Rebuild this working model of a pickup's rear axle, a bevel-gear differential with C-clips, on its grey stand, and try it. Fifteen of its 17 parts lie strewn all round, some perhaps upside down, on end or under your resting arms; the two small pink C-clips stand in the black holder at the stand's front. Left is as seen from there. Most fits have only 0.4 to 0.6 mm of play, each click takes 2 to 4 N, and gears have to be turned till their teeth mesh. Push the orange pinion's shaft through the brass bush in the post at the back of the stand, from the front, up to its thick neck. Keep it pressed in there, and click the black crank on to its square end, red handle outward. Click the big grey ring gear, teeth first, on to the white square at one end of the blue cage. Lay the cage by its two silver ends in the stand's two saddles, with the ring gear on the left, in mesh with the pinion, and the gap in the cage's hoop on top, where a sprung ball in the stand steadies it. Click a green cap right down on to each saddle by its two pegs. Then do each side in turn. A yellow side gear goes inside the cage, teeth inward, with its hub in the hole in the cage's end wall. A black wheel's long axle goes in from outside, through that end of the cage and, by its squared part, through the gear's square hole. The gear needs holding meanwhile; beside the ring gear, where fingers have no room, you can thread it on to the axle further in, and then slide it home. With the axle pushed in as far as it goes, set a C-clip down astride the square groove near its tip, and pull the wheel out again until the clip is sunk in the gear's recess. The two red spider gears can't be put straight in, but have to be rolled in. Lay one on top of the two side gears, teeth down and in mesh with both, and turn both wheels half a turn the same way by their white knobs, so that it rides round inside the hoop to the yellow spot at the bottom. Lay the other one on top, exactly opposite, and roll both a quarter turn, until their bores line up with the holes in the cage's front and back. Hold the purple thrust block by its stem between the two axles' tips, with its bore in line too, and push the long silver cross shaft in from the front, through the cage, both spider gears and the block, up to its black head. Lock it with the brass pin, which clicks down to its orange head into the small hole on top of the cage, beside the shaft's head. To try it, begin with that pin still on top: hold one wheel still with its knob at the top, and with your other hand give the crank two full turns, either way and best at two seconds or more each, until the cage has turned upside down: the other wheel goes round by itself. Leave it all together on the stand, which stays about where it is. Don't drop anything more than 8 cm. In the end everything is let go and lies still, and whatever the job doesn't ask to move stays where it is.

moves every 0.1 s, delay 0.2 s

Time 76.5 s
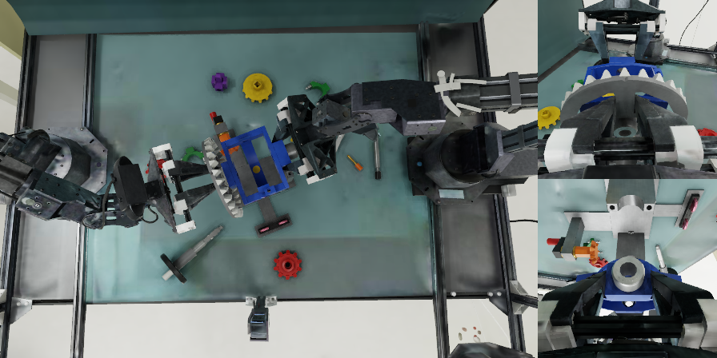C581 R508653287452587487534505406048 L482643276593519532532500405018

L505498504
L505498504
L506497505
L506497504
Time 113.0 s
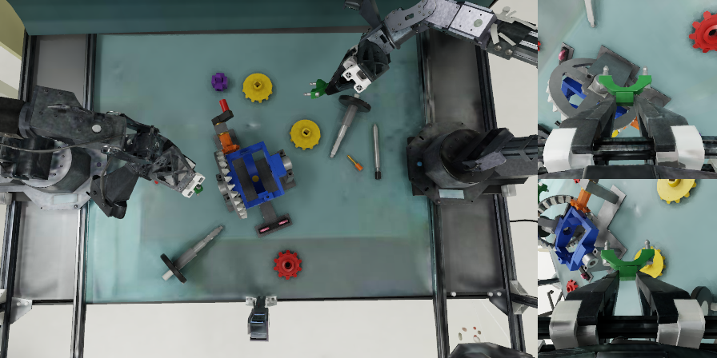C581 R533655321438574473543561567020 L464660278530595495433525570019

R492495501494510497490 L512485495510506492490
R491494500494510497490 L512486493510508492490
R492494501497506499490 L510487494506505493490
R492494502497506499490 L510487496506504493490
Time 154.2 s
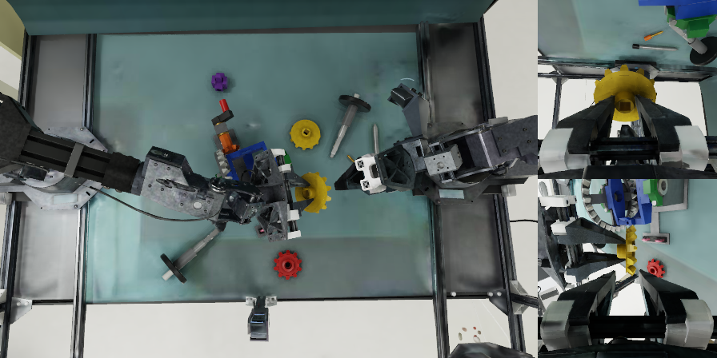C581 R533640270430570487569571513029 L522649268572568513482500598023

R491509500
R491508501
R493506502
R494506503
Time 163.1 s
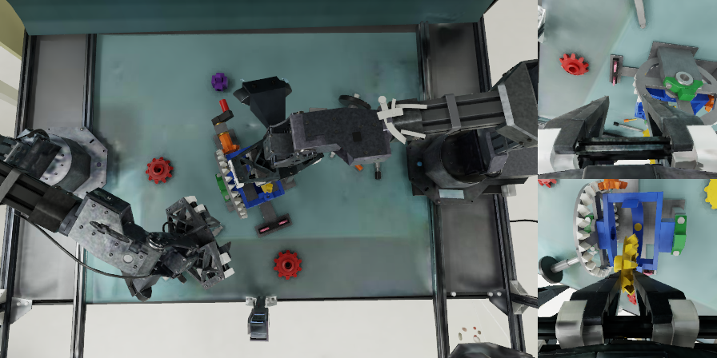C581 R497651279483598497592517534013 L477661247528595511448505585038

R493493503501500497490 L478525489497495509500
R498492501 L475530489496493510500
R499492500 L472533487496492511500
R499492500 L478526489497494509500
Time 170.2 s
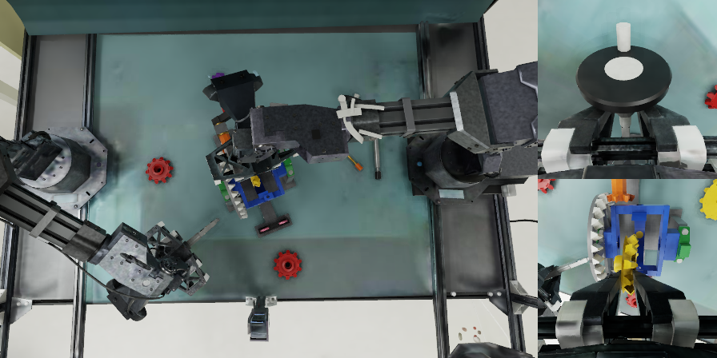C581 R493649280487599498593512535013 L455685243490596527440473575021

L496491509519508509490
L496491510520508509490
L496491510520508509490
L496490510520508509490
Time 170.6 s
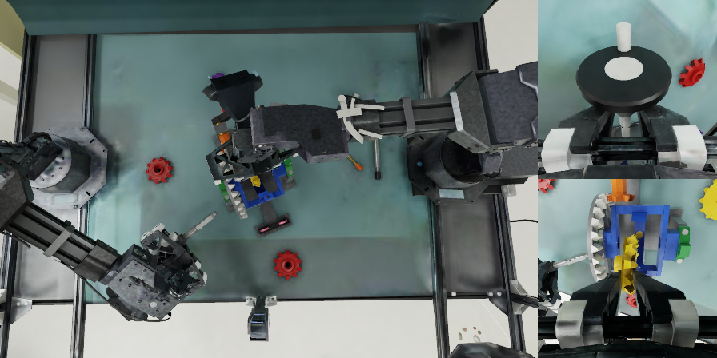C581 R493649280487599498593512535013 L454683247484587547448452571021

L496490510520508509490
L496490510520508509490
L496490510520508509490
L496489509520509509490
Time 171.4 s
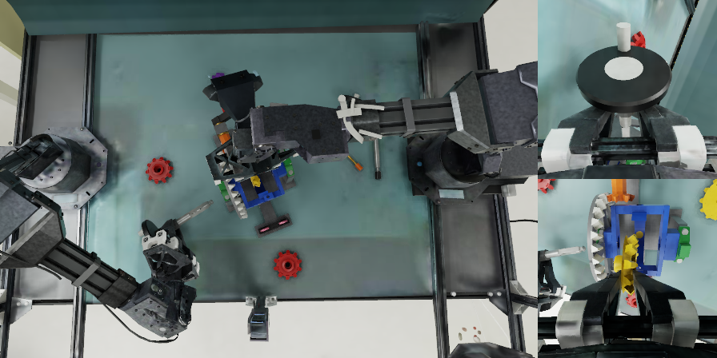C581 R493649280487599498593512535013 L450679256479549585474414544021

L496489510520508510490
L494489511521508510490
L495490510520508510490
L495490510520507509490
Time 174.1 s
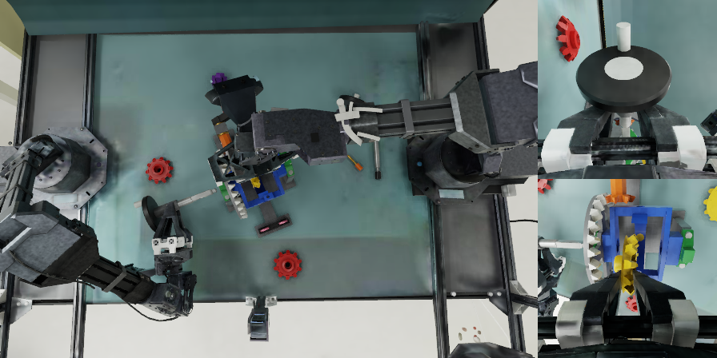C581 R493655280486599498592514536013 L451676266489496599501400496021

R503524499 L502501498
R502523500 L502501498
R503520500 L502501498
R502519500 L502501498
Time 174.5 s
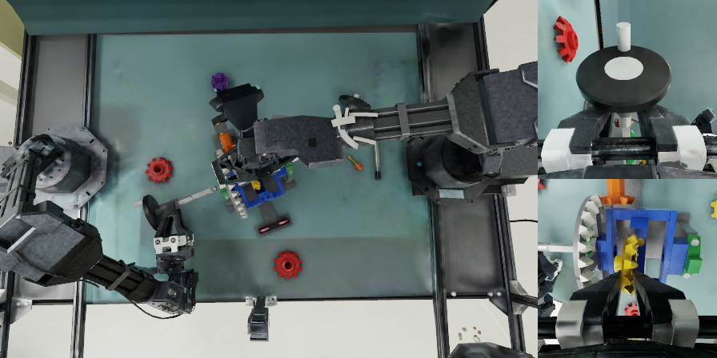C581 R493662280485599498592515536013 L451676266489495599501400495021

R503518499
R503518500
R503519500
R502519500
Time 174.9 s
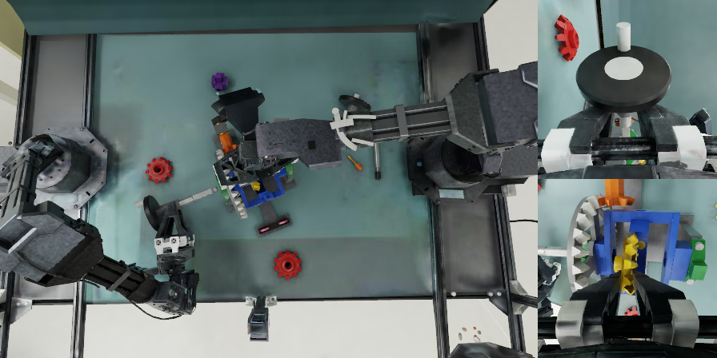C581 R493664280484599498592516536013 L451676266489495599501400495021

R503519499
R503517501500500497490
R503514500500500497490
R503511500
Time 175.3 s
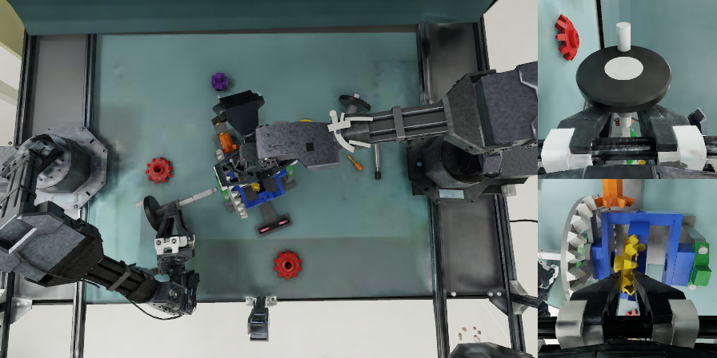C581 R493667280484599498592516536013 L452676266489495599501400495021

R504511501
R503510500
R504511500
R502508501
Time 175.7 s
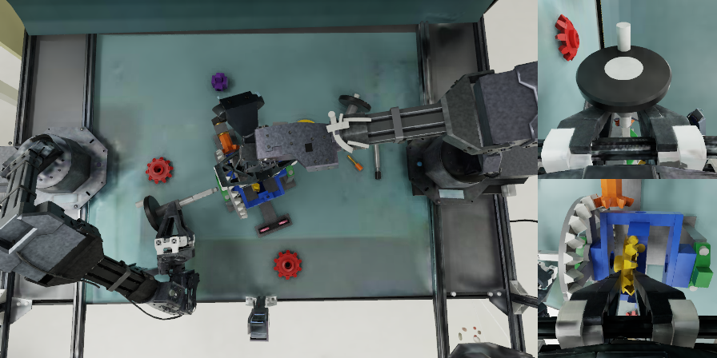C581 R493668280485599498592515536013 L452676266489495599501400495021

R501504500
hold
hold
hold
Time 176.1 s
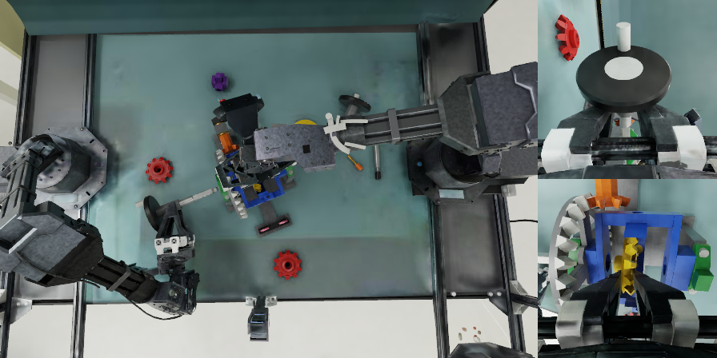C581 R494670280486599498592514536013 L452676266489495599500400495021

hold
L503499501
L505499502501500501490
L507499503
L508499504502500501490
L508499505
L507499504
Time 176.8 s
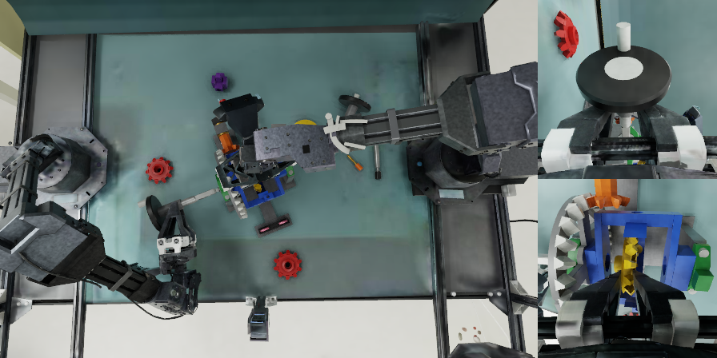C581 R494670280486599498592514536013 L453676266489495599501400495021

L507498504
L507498503
L505498503
L502499502
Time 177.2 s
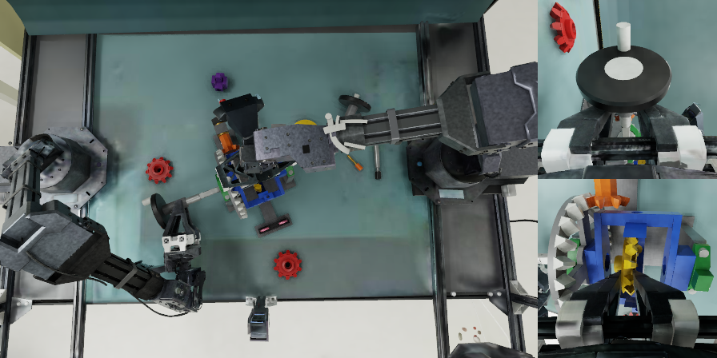C581 R494670280486599498592514536013 L456676267489494599501400494021

hold
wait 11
L504499501
L507500502
L510500504
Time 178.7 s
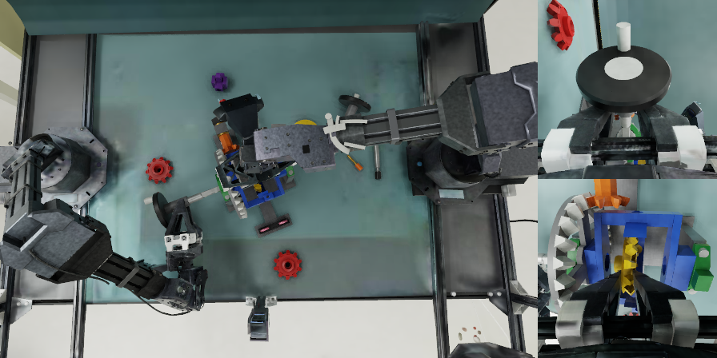C581 R494670280486599498592514537013 L457676268489493599502400494021

L511500504
L511500503
L511501503
L508501502
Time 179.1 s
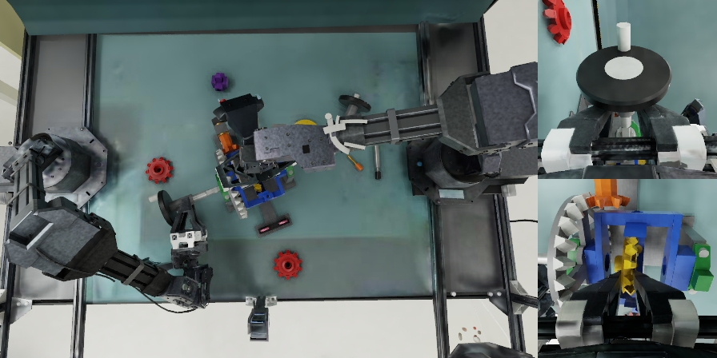C581 R494670280486599498592514537013 L460676269489493599502400493021

L507501501
L508501501
L507500501
L507500501
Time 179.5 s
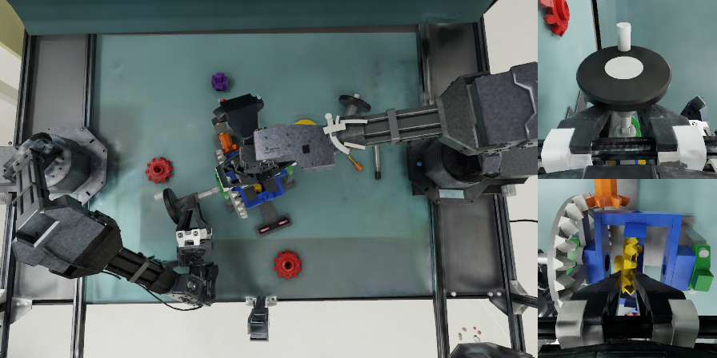C581 R494670280486599498592514537013 L462676270488493599502400493021

L508500500
L507500500
L504500499
L502500499
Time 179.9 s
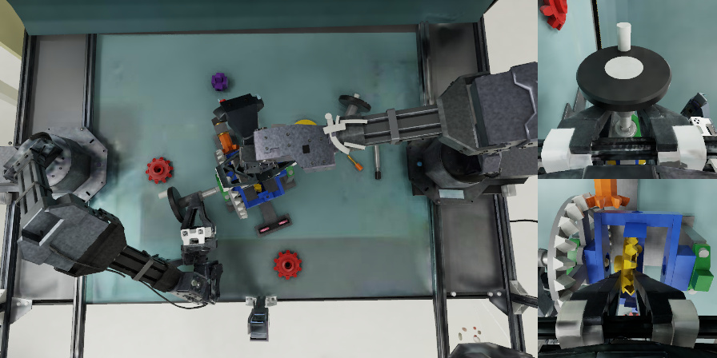C581 R494670280486599498592514537013 L464676271488493599502400493021

L502500498
L502500499
L502500498
L501501498
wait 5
R500501500
R500501500501499500490
hold
R501501500502499499490
hold
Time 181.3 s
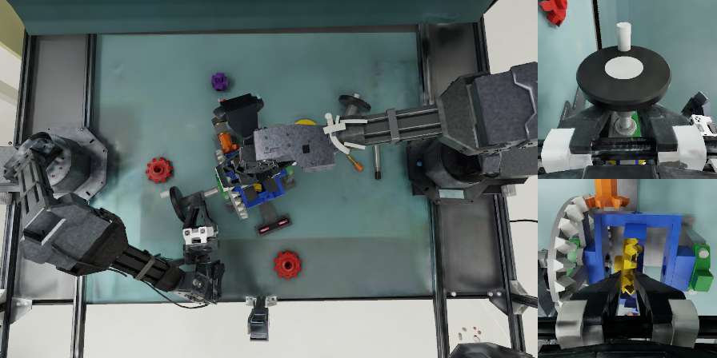C581 R494670280486599498592513537013 L465676271488493599502400493021

hold
hold
hold
hold
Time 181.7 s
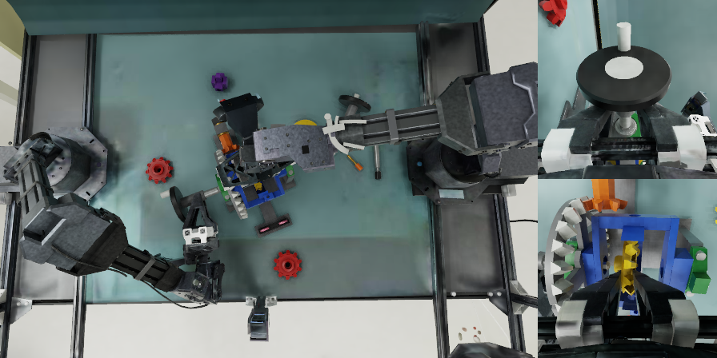C581 R494671281487599500592512537013 L465676271489493599502400493021

R499499498
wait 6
R500500499
R500500498501500499490
R500500498
R500500498
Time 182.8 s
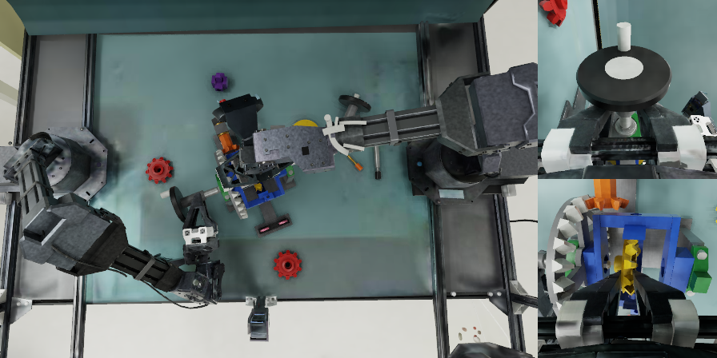C581 R494670280488599500592511538013 L465676271489493599502400493021

hold
hold
hold
hold
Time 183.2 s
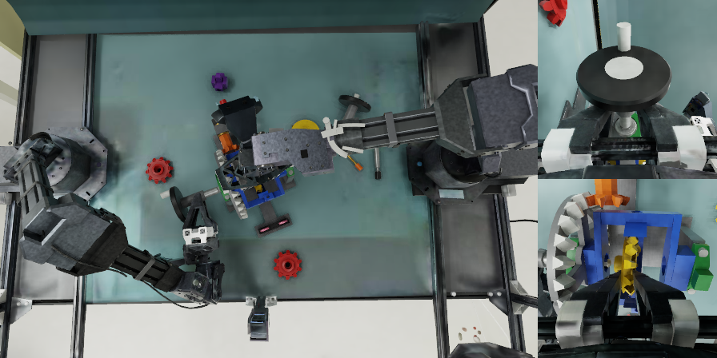C581 R494670280488599501592511538013 L465676271489493599502400493021

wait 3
L502500501500500500506
L505500502
L507500503
L509500505501500500500
L510500505
L511500505
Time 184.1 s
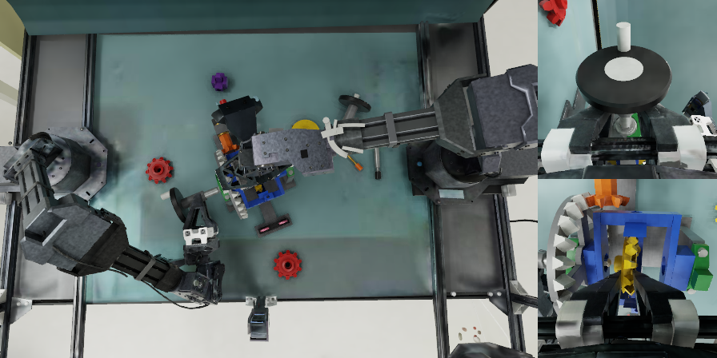C581 R494670280488599501592511538013 L465676271488492599503400492021

L512500506
L513500507
L512500507
L511500506
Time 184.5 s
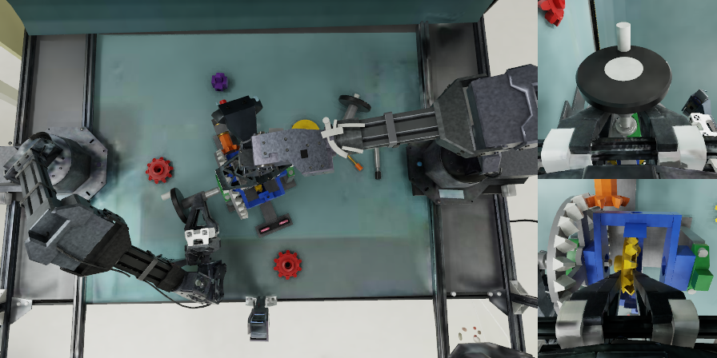C581 R494670280488599501592511538013 L466676271488491599503400491021

L509500506
L509499506
L509500506
L509499506
L509499506
L509499506
L508499506
L508500506
R500500500 L504499505
L500500503
R501501499 L502499504
R501501498 L504500504
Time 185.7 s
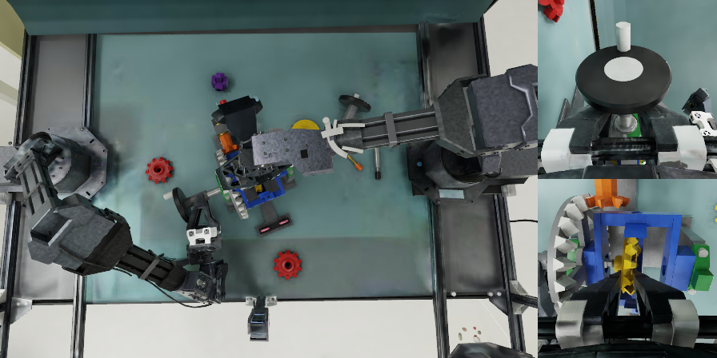C581 R494670280488599501592511538013 L466676271488491599502400492021

R501502499 L504499504
R500503501 L504499504
R501502501 L504499504
R501501502 L504499504
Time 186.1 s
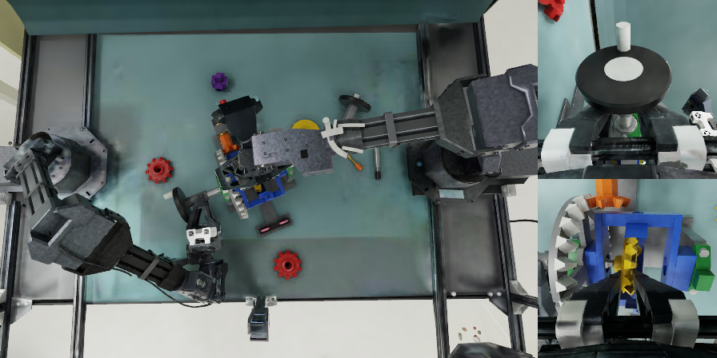C581 R494670280487599501592512537013 L466676271488491599502400491021

R501500501 L504499504
R501500502 L504499504
R500498501 L504499504
R500499501 L504499504
R501498500 L504499504
R501498499 L504499504
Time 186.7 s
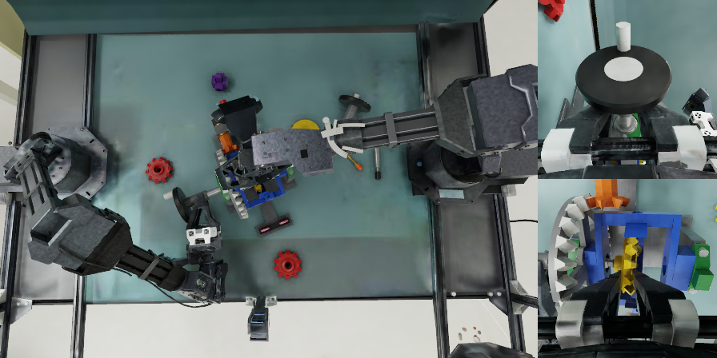C581 R494670280488599501592511537013 L466676271488491599502400491021

R501499499 L504499504
R501500498 L504499504
R501501497 L504499504
R502502498 L504499504
R501501499 L504499504
R501501500 L504499504
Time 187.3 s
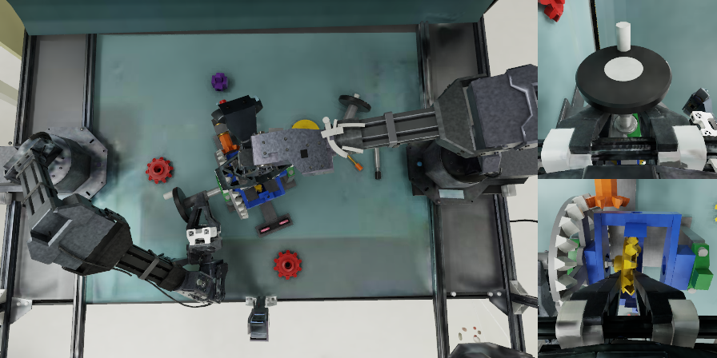C581 R494670280488599501592511537013 L466676271488491599502400491021

L504499504
L504499504
R502501501 L504499504
R501501501 L504499504
R502502500 L504499504
L504499504
L504499504
L504499504
L504499504
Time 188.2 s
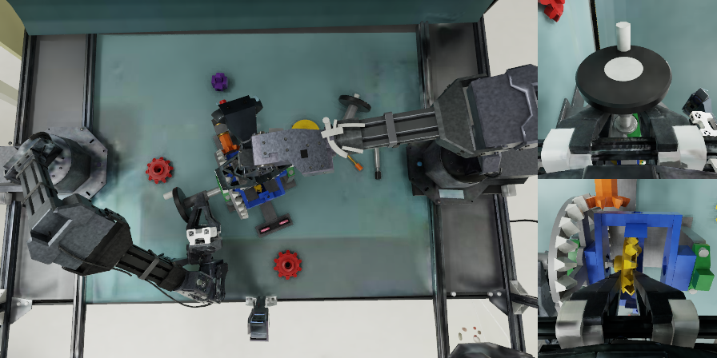C581 R494671280488599501592511537013 L466676271488491599502400491021

L504499504
L504499504
R499500500 L502500503
R499501502 L501499503
R499501502 L503500504
R498501502 L504499504
R499502500 L504499504
R500503499 L504499504
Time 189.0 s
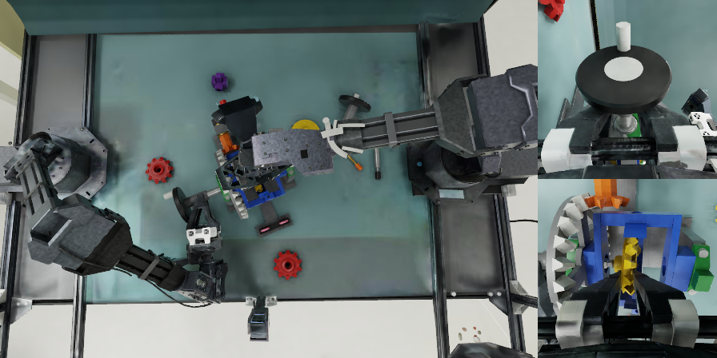C581 R494671280488599501592511538013 L466676271488491599502400491021

R501502498 L504499504
R501501496 L504499504
R501499497 L504499504
R501498497 L504499504
R501496497 L504499504
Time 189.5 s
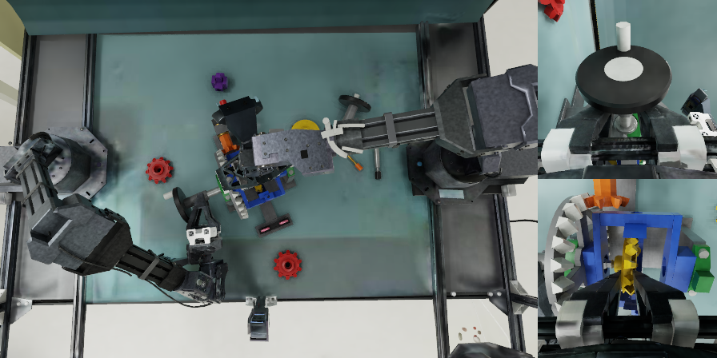C581 R494671280488599501592511538013 L466676271488491599502400491021

R501495497 L504499504
R499494499 L504499504
R498493500 L504499504
R496494501 L504499504
R496495502 L504499504
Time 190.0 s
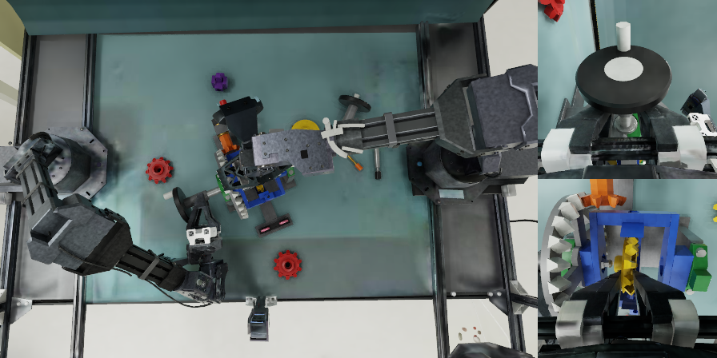C581 R495671280489599501592509538013 L466676271488491599502400491021

R495496502 L504499504
R495497503 L504500504
R496497500 L504499504
R497497499 L504499504
R497498499 L504499504
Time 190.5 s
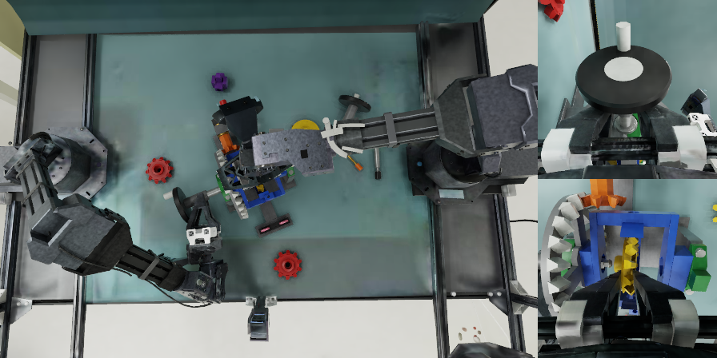C581 R495671280489599501592510538013 L466676271488491599502400491021

R498498499 L504499504
R498498499 L504499504
R498498499 L504499504
R498497499 L504499504
R498498499 L504499504
R498498499 L504499504
R498498499 L504499504
R498498499 L504499504
